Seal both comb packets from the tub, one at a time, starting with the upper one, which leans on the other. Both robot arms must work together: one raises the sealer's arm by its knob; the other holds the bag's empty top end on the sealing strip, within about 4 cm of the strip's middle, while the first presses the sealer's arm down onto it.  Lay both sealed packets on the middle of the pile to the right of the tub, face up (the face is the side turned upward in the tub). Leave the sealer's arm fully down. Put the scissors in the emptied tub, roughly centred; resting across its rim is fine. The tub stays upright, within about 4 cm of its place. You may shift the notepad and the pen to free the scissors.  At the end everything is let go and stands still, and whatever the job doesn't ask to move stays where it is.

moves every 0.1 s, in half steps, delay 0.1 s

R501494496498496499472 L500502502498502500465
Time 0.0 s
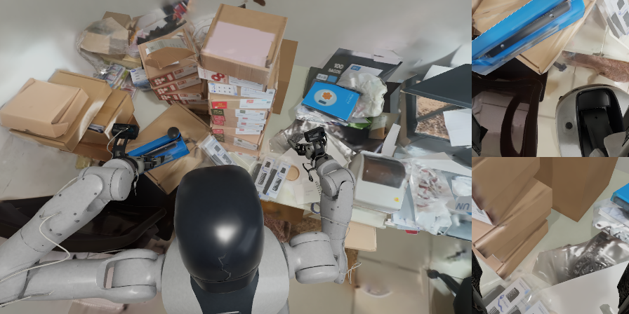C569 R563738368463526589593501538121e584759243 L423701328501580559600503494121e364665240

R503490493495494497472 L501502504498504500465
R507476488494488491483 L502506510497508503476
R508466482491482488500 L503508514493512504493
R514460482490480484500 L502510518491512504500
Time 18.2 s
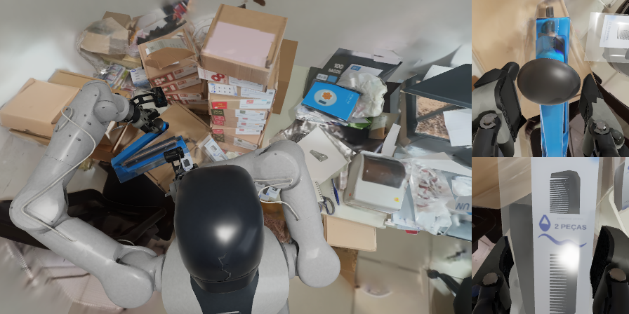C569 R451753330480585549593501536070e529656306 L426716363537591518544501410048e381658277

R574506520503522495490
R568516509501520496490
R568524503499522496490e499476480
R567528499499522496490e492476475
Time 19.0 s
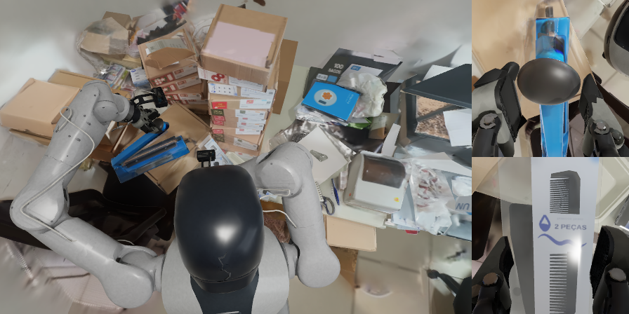C569 R478763331500585552600496506070e529649300 L426716363537591518544500410048e380660278

R565536497500520492490
R565538497501518494490e507522523
R540522497499510496490e516520525
R541524499497512497490
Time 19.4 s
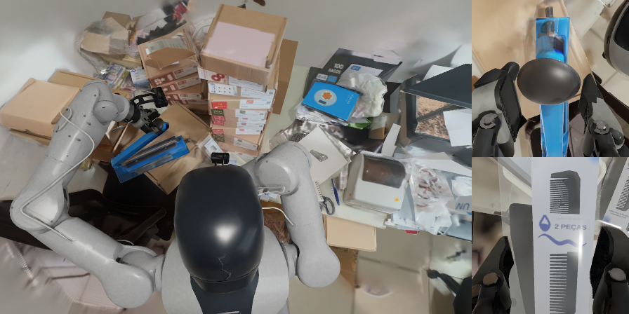C569 R490769330511585552599492493070e529651302 L426716363537591518544500410048e380660278

R555528508499518496490
R567536507499520494490 Le494510499
R545524506499512496490e522524526 Le494510499
R545526506500512498490e530528530
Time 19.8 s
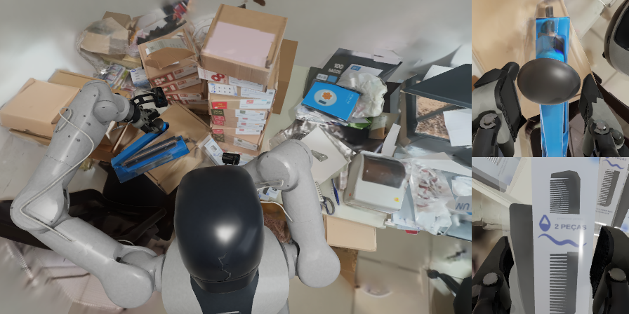C569 R500775332519584550598489483070e531655306 L426716363537591518544500410048e380660278

R553536506498516500490
R565540505498516499490
R544526504500510498490
R545526506500510498490
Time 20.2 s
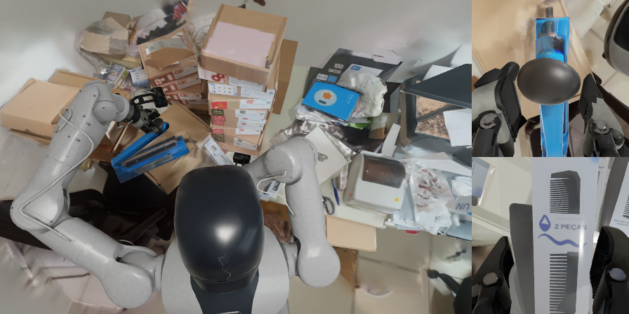C569 R510781333524584548596488474070e536660311 L426716363537591518544500410048e379661278

R553534508500512500490e525528521
R564540510500516498490e532532523
R544530504498512499490
R541530509498508500490
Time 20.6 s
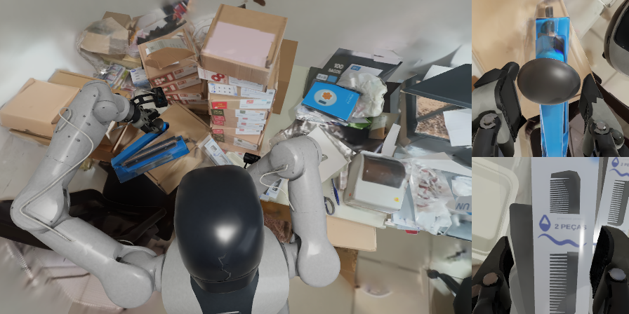C569 R520788334528584546593487466070e540665314 L426716363537591518544500410048e379661278

R549538515500510502490
R561542515500514500490
R554546520500508498490
R548550528500504498490
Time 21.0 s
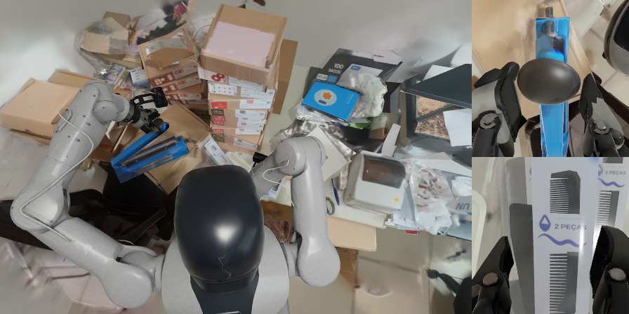C569 R530795338530584544591488460070e543670317 L426716363537591518544500410048e379661278

R544550529498504500490
R537552526
R531554528
R518540516
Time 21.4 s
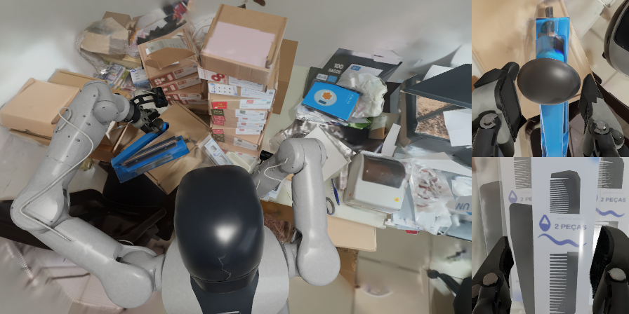C569 R537805343531585543591488459070e546677319 L426716363537591518544500410048e379661278

R510522506
R502508501
hold
R500500502502502500515
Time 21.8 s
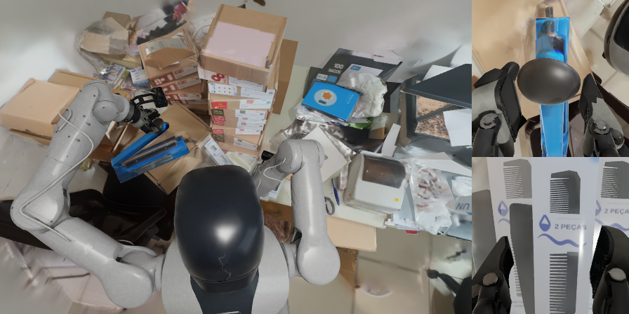C569 R539809345531585543590487459070e546681320 L426716363537591518544500410048e379661278

R500500502502502500515
R500500500500500500511
hold
hold
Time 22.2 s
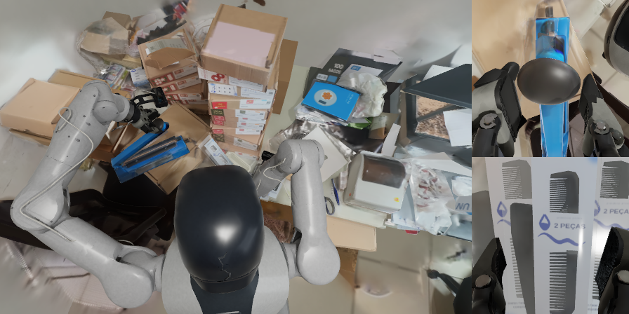C569 R539810345532585543590488458083e546681320 L426716363537591518544500410048e379661278

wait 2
R500486500
R500472498
R498462499
R498462499
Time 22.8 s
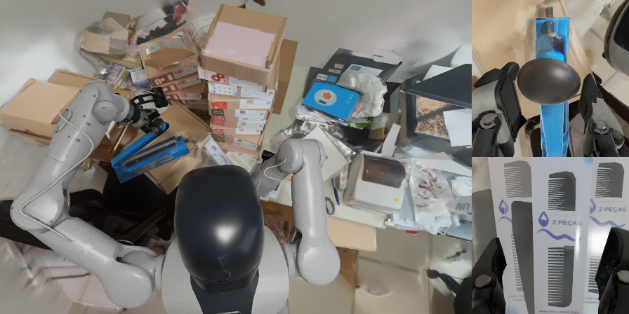C569 R539806344532584543590487459083e547679320 L426716363537591518544500410048e379661278

R500466498
R500470498
R500476500
R500486500
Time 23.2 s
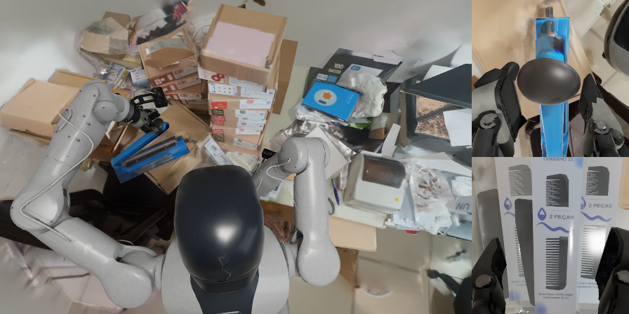C569 R539800344532584543590487459083e548673318 L426716363537591518544500410048e379661278

R500488500
R500488498
R500488500
R500490498
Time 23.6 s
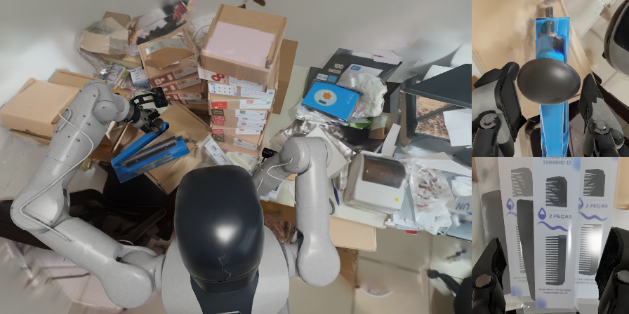C569 R539798344532584544590487459083e548671318 L426716363537591518544500410048e379661278

R500488498
R500488498
R500492500
hold
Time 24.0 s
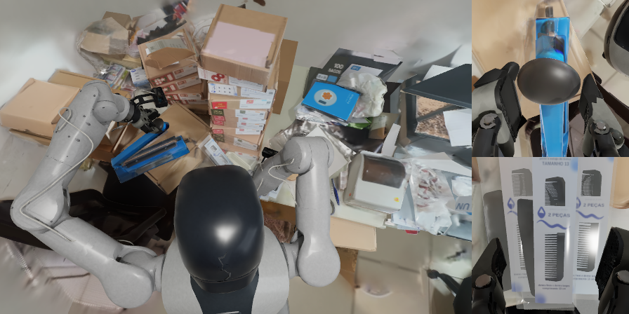C569 R539796343532584544590487459083e549669317 L426716363537591518544500410048e379661278

hold
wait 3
R494498501502496501500
R486498503505490503500
R473494506509480504500
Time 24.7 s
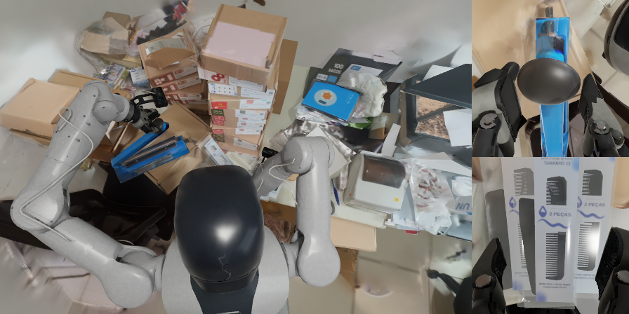C569 R538795343530584545591489460083e549669317 L426716363537591518544500410048e379661278

R463490507513474505500
R456488506516468507500
R454488506518466506500
R456488506518466506500
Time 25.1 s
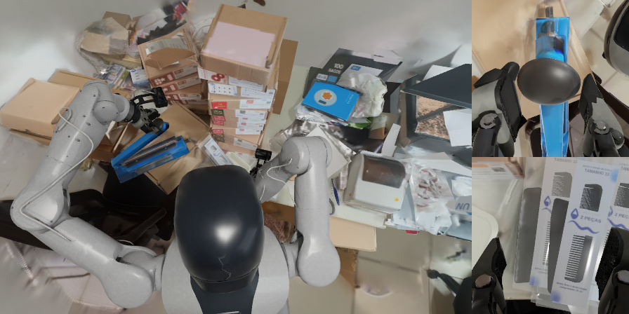C569 R529793346516580558598497478083e547668317 L426716363537591518544500410048e379661278

R454490506515466505500
R456492504515466505500
R454492505518466506500e489514505
R457492502515468505500e491516504
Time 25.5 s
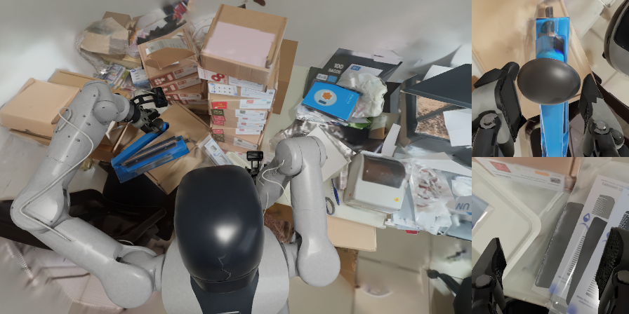C569 R519790348496571570600503503083e543669316 L426716363537591518544500410048e379661278

R459494501514470507500
R456492504516468507500
R456494504515466505500
R454492506518466506500
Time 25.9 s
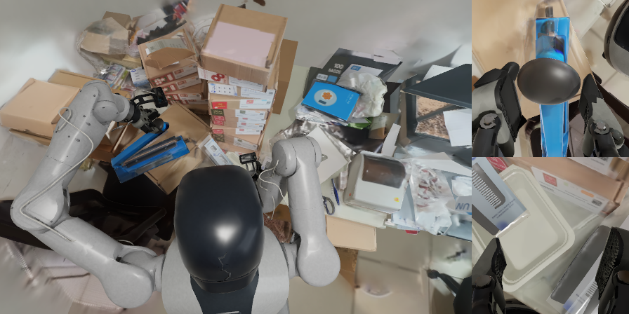C569 R509787349475562575596506527083e540672317 L426716363537591518544500410048e379661278

R456492506518466506500
R455500508515466505500
R452506513518468506500e500534510
R451516518518468506500e508548515
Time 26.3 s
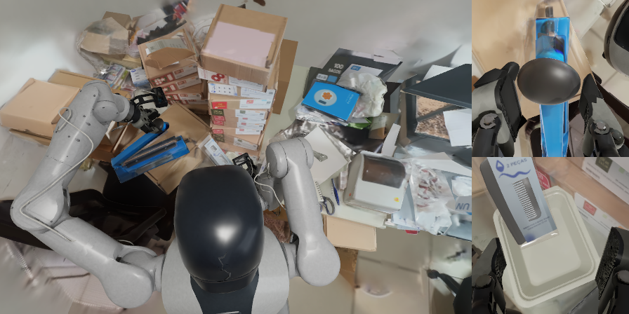C569 R499785352453550573586506551083e537675317 L426716363537591518544500410048e379661278

R461526519512474506500
R475522516509484504500
R476518512509486502500
R473516508507484503500e508528506
